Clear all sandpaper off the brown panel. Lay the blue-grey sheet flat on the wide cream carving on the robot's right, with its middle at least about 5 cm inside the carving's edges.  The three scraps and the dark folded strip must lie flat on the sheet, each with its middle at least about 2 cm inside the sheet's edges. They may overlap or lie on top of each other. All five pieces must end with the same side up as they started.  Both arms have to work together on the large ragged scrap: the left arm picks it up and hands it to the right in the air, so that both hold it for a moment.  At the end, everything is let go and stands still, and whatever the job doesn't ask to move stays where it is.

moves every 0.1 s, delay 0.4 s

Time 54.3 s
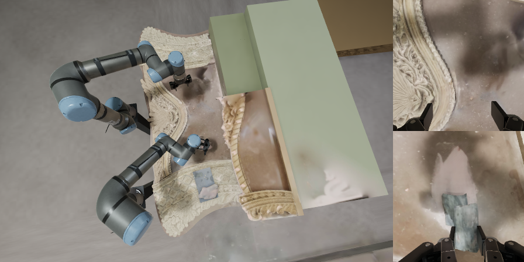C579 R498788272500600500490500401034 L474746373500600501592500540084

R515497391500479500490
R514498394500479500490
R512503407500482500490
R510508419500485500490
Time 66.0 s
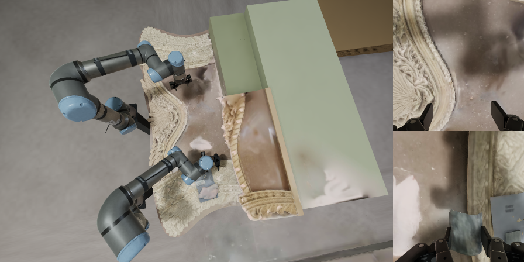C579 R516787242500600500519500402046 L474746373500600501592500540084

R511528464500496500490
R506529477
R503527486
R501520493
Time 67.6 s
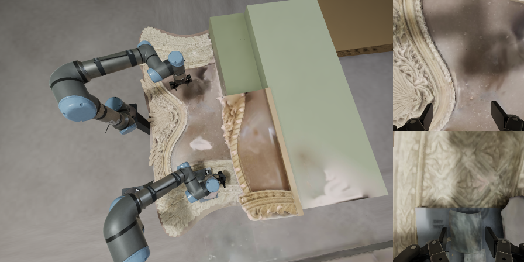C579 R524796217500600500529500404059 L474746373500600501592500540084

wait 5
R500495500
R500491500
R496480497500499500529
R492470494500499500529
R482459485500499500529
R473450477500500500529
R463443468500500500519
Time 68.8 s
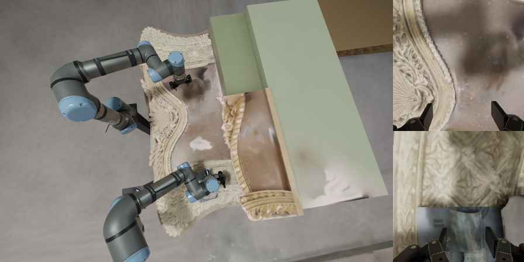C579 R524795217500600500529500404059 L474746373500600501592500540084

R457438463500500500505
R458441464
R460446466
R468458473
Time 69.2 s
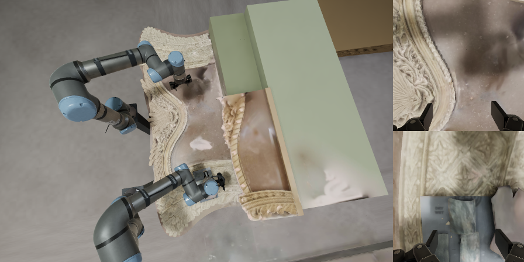C579 R519785214500600500529500404087 L474746373500600501592500540084

R476468480
R484480487
R491488492
R495494495
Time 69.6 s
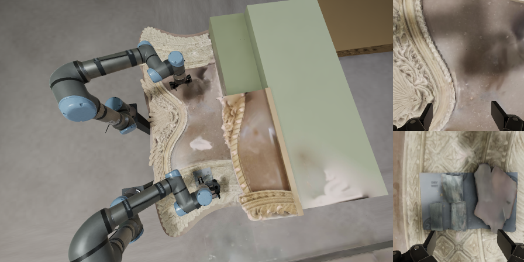C579 R510771205500600500529500404087 L474746373500600501592500540084

R497497497
R498499499
R499499499
hold
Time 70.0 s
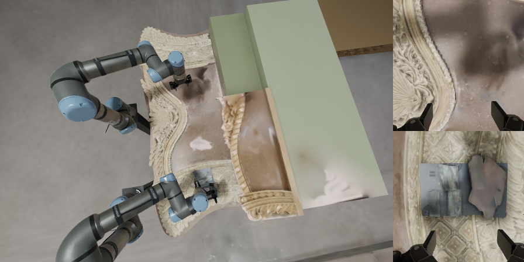C579 R506766202500600500529500404087 L474746373500600501592500540084

hold
hold
hold
hold
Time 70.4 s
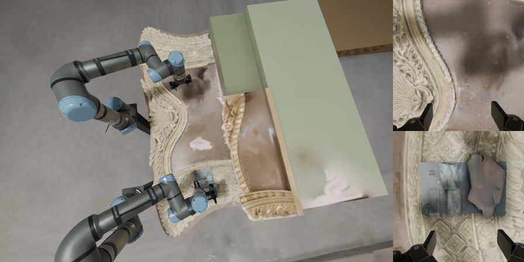C579 R506766202500600500529500404087 L474746373500600501592500540084

hold
hold
hold
hold
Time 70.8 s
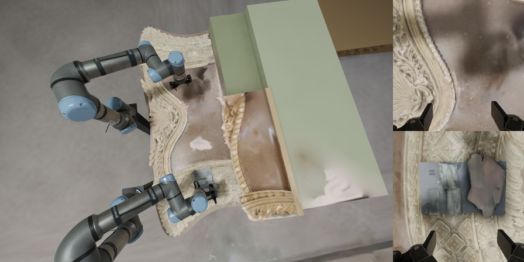C579 R505766202500600500529500404087 L474746373500600501592500540084

hold
hold
hold
hold
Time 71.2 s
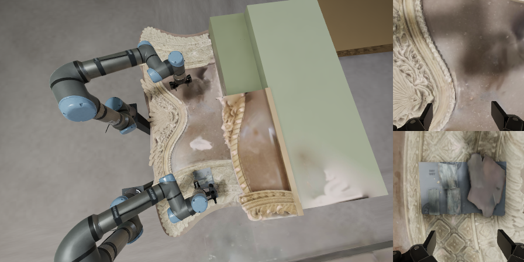C579 R505766202500600500529500404087 L474746373500600501592500540084

hold
hold
hold
hold
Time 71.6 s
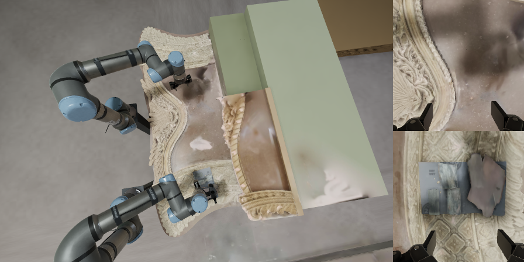C579 R505766202500600500529500404087 L474746373500600501592500540084

done
